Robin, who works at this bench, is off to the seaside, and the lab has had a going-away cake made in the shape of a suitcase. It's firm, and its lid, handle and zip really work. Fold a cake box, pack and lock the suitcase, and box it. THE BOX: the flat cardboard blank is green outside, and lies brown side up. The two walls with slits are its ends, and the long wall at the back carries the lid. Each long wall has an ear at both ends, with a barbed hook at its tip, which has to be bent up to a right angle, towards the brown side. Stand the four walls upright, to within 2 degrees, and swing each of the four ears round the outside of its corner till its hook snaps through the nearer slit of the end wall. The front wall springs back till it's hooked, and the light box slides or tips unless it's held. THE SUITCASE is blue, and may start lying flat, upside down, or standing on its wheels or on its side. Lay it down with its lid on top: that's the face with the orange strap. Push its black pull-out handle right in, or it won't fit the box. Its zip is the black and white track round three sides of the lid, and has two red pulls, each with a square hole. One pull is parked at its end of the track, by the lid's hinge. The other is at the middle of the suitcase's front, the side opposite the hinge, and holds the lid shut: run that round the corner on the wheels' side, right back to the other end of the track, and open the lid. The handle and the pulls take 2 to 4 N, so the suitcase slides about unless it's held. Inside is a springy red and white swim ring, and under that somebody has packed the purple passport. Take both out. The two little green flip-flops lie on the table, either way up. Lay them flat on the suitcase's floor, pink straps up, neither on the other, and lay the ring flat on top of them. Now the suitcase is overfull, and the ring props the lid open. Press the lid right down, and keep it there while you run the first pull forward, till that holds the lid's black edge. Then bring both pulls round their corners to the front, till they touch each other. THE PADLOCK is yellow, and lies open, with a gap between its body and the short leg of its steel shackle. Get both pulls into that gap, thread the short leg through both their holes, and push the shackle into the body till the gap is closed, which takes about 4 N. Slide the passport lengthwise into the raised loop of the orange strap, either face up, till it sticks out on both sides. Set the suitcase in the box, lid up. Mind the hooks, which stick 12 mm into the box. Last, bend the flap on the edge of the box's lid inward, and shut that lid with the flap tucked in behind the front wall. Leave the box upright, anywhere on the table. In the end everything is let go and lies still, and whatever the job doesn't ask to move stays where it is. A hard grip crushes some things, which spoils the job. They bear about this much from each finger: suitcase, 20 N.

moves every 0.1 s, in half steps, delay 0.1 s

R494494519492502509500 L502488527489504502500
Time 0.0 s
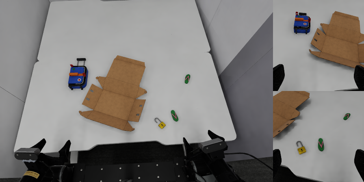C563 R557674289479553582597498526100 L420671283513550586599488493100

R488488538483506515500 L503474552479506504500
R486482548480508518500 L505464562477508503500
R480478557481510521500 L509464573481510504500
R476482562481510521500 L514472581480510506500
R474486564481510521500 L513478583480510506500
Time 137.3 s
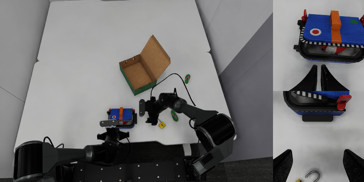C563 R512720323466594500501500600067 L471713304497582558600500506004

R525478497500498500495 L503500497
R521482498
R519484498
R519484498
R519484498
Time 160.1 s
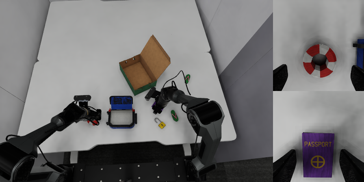C563 R529735341489599508556500583058 L437714323499596527600501500090

R499458506
R499418504
R500388500
R503376495
R504414491
R504454491
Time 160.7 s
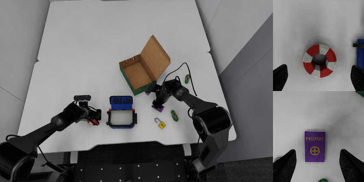C563 R528719343488599510556499583058 L437714323499596527600501500090

R502484488
R502490492
R501490494
R501490496
R501490496
R501494496
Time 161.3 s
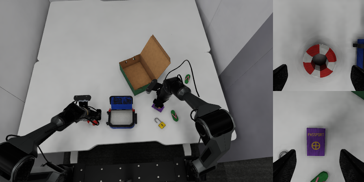C563 R529716342488599509556499583058 L437714323499596527600501500090

R500496498
hold
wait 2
R521502490500514500500
R541504478500528500500
R556508467498538500500
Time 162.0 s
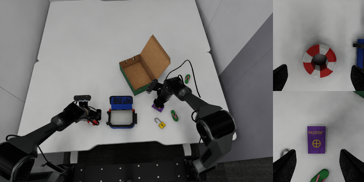C563 R530715341489599509559499581058 L437714323499596527600501500090

R562512466498544500500
R560512466502544500500
R559514463502544500500
R555514465502542500500
R547514469502536500500
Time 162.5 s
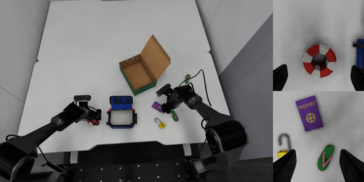C563 R542716332493599510580500560058 L437714322499596527600501500090

R538512473504530501500
R524510485504520501500
R519508488502516500500
R519508488502514500500
R519510488502514500500
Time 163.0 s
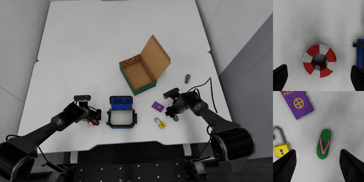C563 R547717327495599512589499546058 L437714322499596527600501500090

R517510487502514500500
R517510489502514500500
R517508489502512500500
R517508489502512500500
R512508492502508500500
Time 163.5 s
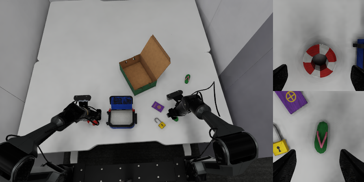C563 R550717325496599512593499538058 L437714322499596527600501500090

R507508495
R504506499
R504506499
R504506499
R504506499
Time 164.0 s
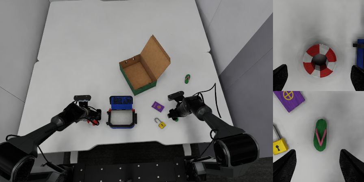C563 R551718324496599513593499536058 L437714322499596527600501500090

R504504501
hold
hold
hold
hold
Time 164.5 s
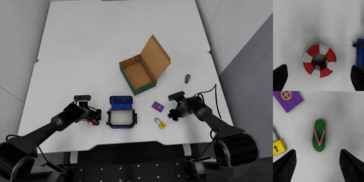C563 R551718324496599514594499535058 L437714322499596527600501500090

R499528504500504500500
R500548510500508500500
R500548508498508500500
R500546508498506502500
R501544506498506502500
R499542506498506500500
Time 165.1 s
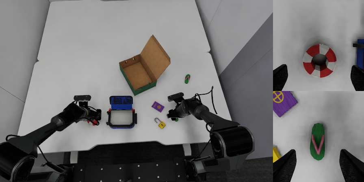C563 R552725326496599515595499532058 L437714322499596527600501500090

R497538503498506500500
R498532502
R498522500
R497520497
R497522497
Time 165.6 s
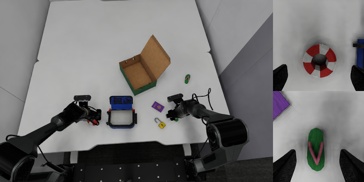C563 R552730327497599515596499529058 L437714322499596527600501500090

R498520498
R497520497
R497522497
R497518497
R497514495
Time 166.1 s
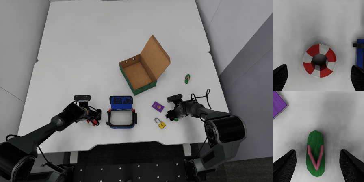C563 R552733328497599515596499529058 L437714322499596527600501500090

R499510496
R497510495496500499495
R497508493496500499495
R497508495496500499492
R499506496498500500492
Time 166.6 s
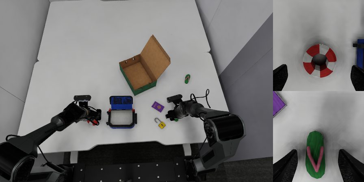C563 R552734328497599515596499528054 L437714322499596527600501500090

R498504498498500500492
R498502498500500500492
R498500500500500500492
R500500500500500500492
R500500500500500500492
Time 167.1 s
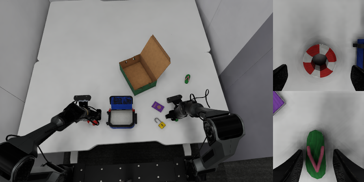C563 R552735327497599514596499528038 L437714322499596527600501500090

R500500500500500500492
R500500500500500500492
R500500500500500500492
R500500500500500500492
R500500500500500500492
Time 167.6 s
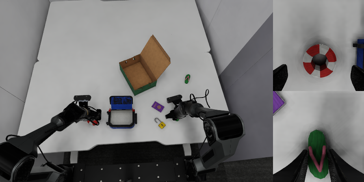C563 R552735327497599514596499528026 L437714322499596527600501500090

R500500500500500500495
R500500500500500500495
R500500500500500500506
hold
hold
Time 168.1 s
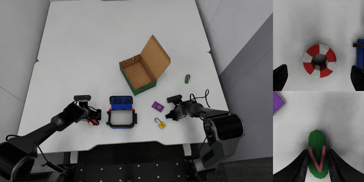C563 R552735327497599514596499528026 L437714322499596527600501500090

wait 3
R500470500 L480502500
R500442498 L461502500
R498418500 L445502499
R498408500 L440504495
R470428514498504502500 L460504496
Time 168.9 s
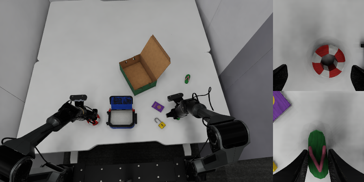C563 R552729327497599514596499528026 L432714323499596527600502499090

R445448527498506502500 L482504496
R436464533498508502500 L494504499
R430476532498508502500 L498506500
R427482527496510501500 L498506498
R426484523496510501500 L498506498
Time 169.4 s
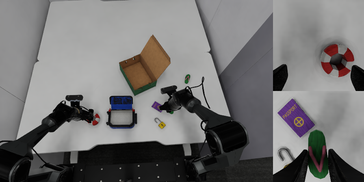C563 R540718333496599514597500525026 L428714322499596527600501499090

R423484518496510499500 L498504498
R421484514496510499500
R422484512496510499500
R421484508498510500500
R420484503498510500500
